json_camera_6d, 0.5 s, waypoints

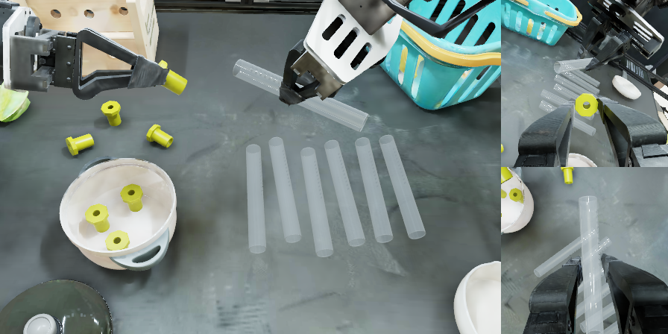R 44 -78 426, -49 34 80, 52 -63 58, 18. L -86 -85 387, 95 3 31, 29 32 -90, 20. Camera 426, 2 -62 -78
{"right": {"position": [0.044, -0.078, 0.426], "rotation": [-0.701, -0.701, -0.132, 0.519, -0.628, 0.580], "gripper": 0.018}, "left": {"position": [-0.086, -0.085, 0.387], "rotation": [0.125, -0.946, -0.299, 0.290, 0.323, -0.901], "gripper": 0.020}}

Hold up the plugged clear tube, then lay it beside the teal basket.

{"right": {"position": [0.077, -0.105, 0.409], "rotation": [-0.835, -0.455, -0.309, 0.183, -0.759, 0.625], "gripper": 0.000}, "left": {"position": [-0.061, -0.107, 0.394], "rotation": [-0.168, -0.954, -0.248, 0.283, 0.195, -0.939], "gripper": 0.000}}
